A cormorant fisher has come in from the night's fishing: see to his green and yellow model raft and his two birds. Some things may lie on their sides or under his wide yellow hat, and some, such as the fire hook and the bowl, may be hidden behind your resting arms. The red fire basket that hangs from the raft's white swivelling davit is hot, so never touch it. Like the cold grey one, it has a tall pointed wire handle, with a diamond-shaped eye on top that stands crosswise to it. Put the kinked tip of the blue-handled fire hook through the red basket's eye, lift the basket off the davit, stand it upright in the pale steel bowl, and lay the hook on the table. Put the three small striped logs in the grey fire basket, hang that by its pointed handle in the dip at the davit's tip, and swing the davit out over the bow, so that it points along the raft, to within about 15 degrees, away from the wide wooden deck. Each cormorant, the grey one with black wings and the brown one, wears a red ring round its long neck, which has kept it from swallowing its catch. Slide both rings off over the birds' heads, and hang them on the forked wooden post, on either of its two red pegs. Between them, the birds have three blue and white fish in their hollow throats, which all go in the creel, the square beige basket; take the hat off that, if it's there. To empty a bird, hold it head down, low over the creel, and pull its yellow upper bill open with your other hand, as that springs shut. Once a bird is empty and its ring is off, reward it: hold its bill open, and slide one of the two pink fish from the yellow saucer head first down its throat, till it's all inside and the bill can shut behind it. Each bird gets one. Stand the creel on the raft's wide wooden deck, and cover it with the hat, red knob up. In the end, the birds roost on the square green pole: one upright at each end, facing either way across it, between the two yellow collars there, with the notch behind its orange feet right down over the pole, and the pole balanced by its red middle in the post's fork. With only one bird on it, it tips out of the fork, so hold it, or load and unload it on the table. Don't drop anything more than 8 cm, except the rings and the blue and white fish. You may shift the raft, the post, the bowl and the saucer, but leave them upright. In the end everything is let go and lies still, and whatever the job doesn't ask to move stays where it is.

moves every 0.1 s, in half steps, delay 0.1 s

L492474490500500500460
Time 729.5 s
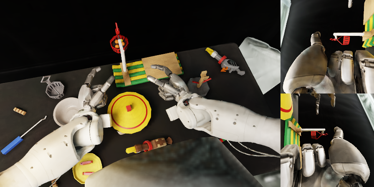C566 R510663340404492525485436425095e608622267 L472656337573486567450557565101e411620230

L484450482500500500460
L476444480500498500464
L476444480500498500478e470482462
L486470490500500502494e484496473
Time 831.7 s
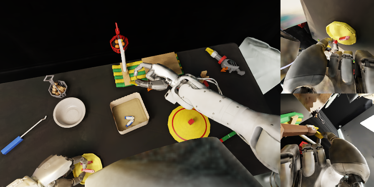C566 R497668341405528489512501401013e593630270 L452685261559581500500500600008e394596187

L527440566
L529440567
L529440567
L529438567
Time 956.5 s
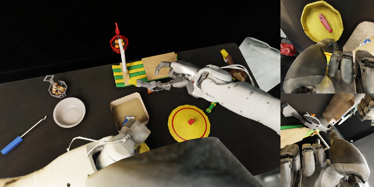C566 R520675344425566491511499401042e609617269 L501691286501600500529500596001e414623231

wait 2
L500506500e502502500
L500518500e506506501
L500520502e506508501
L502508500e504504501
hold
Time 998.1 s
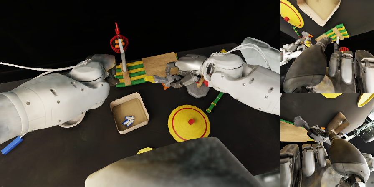C566 R533668339460591490525500403027e618605268 L478657337516598510469496595014e429567254

R543462484
R511490499
hold
hold
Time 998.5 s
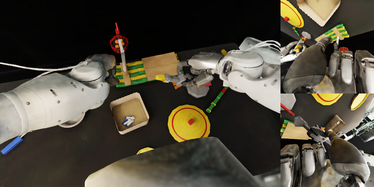C566 R540661336460591490524500403027e624601262 L478657337516598510469496595014e429567254

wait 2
Re500502498
R497502495500502502490e501510494
R494508492500506502490e505520489
R494512490500508502490e506526485
R497514487499510504490e507532479
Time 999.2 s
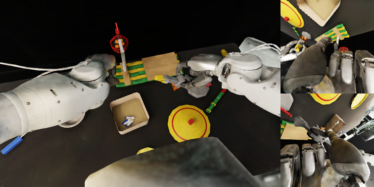C566 R539662335458590491522500402027e625604260 L478657337516598510469496595014e429567254

R503514486499514504490e509536473
R511514488500516502490e510536469
R518514492500518500490e511534466
R526514494500520500490e511530464
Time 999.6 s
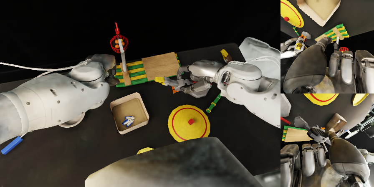C566 R540665333455589495511500401027e627611254 L478657337516598510469496595014e429567254

R534512494500520498490e512526462
R538508495501518496490e512522462
R538508495501516496490e511518466
R536508497501516496490e509512471
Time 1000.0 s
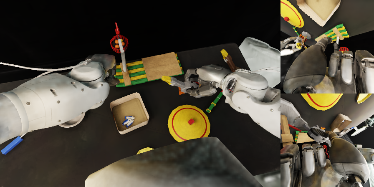C566 R548667331456590502497500400027e629617247 L478657337516598510469496595014e429567254

R529506499501512496490e505508479
R519504498500506498490e503504486
R506500499e501502496
hold
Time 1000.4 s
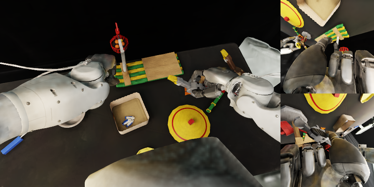C566 R553668331458591505490501401027e630619242 L478657337516598510469496595014e429567254

hold
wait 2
R494500501e496508499
R476500498503502503490e485530494
R458500496506504508490e471558483
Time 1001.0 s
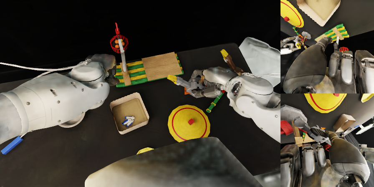C566 R551668331458591506489502401027e628621241 L478657337516598510469496595014e429567254

R456500495508510510490e456580469
R472504497508520510490e444592451
R504512499506532510490e433592430
R544524496502542507490e427586410
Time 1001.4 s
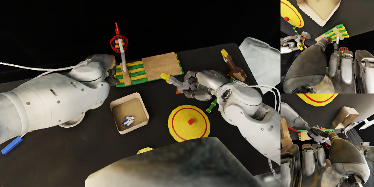C566 R545668331454587517477507403027e619637233 L478657337516598510469496595014e429567254

R584540486495550503490e424570399
R610552472490554500490e426550397
R616558457487550495490e437532406
R598552452487540493490e450516426
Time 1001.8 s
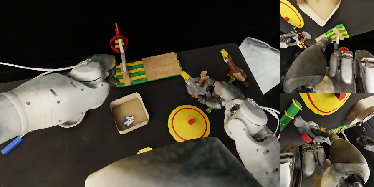C566 R565677327463588530443504418027e604651214 L478657337516598510469496595014e429567254

R562534466491524494490e470508455
R522512487497508497490e489502485
R502502499
hold
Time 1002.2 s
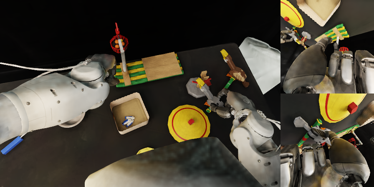C566 R576682321471591530431502427027e598653204 L478657337516598510469496595014e429567254

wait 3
R500510500e500500500
R500532500e496502499
R498536500498498500490e496502499
R499518498e498500501
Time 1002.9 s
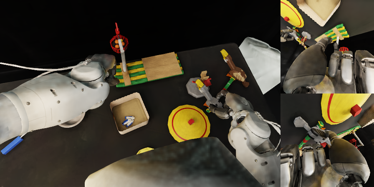C566 R576687321471591530431502427027e597653204 L478657337516598510469496595014e429567254

hold
hold
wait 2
R500500500500500500520
R500500500500500500520
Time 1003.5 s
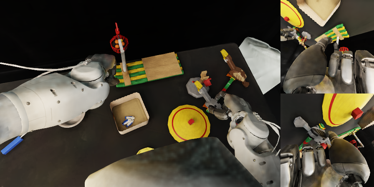C566 R576688321471591530432502427027e597653204 L478657337516598510469496595014e429567254

R500500500500500500515
hold
hold
hold
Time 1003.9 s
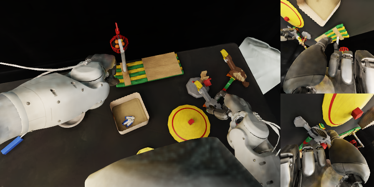C566 R576688321471591530432502427041e597653204 L478657337516598510469496595014e429567254

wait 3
R507472496
R513446491
R537432501
R557428512
R537458509e495504513
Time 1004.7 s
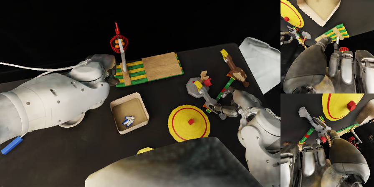C566 R581676321471591529432502427041e599652204 L478657337516598510469496595014e429567254

R508492502e485508502
hold
hold
hold
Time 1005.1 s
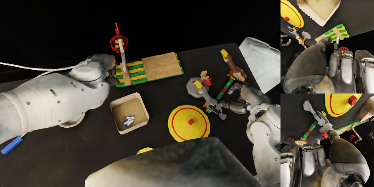C566 R584673322471591530432502427041e598653206 L478657337516598510469496595014e429566254

L500474500500500500514
L500446500500500500514
L498436500502500500507
L498436500e507452481
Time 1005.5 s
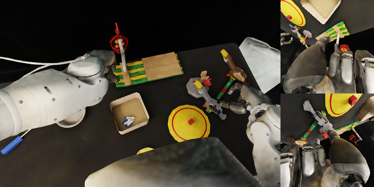C566 R584673322471591530432502427041e598653206 L479650337516598510469495595026e429563253

L500464502e511466490
L502490500
hold
hold
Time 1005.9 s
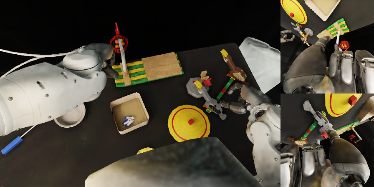C566 R584673322471591530432502427042e598653206 L478643337516598511469495595027e429558251

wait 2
L498504501499498496500e494506501
L491516504497498487500e478524499
L480532505498496475500e456550493
L459546506500492465500e438572483
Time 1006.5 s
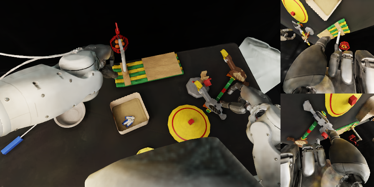C566 R584673322471591530432502427042e598653206 L477646338523597510468498595027e426562250

L431560504502488459500e427588470
L396574495502482459500e421598452
L357588479505476462500e421602429
L324598454508470469500e426596410
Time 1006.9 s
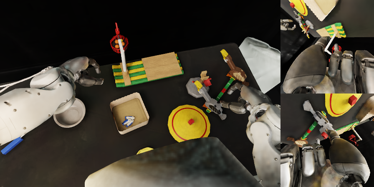C566 R584673322471591530432502427042e598653206 L460659337549586515459508591027e411580241

L297604423507468479500e434582391
L281602392506468491500e447564382
L277590367506470501500e457540380
L290570349502474509500e469518385
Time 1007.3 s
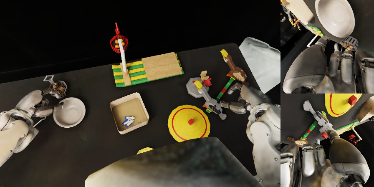C566 R584673322471591530432502427042e598653206 L416680319555577532440509580027e398596219

L319546348501480515500e480502398
L351528360500486516500e488490417
L391512391499490514500e494486439
L440504436498494510500e496490466
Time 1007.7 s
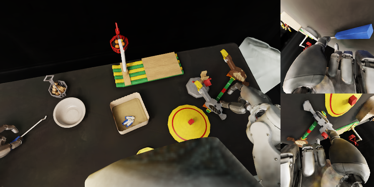C566 R584673322471591530432502427042e598653206 L380689289542582539430502571027e394597200

L477500476e499496487
L497500497
hold
hold
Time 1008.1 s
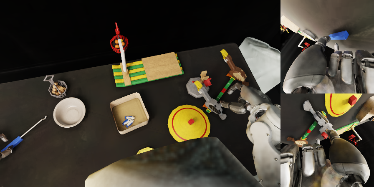C566 R584673322471591530432502427042e598653206 L375690284539583539428500570027e393597196

hold
L507510506e502508509
L517532516e505526522
L520538517e506530524
L513522507e503516513
L501504502
